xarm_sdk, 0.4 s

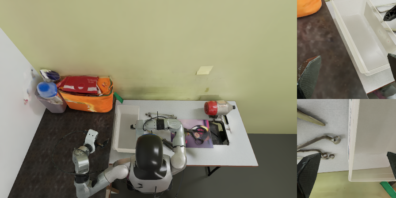R 266 69 153, 30 10 -95, -1 99 11, 82. L 161 280 255, 73 -33 -60, -37 -93 5, 82. Camera -152 21 1124, 56 -1 -83, 0 -100 1
right.set_servo_cartesian([265.5, 68.5, 153.1, 173.6, 17.5, 178.7])
right.set_gripper_position(850)
left.set_servo_cartesian([160.8, 280.3, 255.0, 175.0, -52.9, -18.0])
left.set_gripper_position(850)

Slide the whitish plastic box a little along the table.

right.set_servo_cartesian([269.4, 69.9, 143.1, 173.6, 17.6, 178.7])
right.set_gripper_position(522)
left.set_servo_cartesian([160.8, 280.3, 255.1, 175.0, -52.9, -18.0])
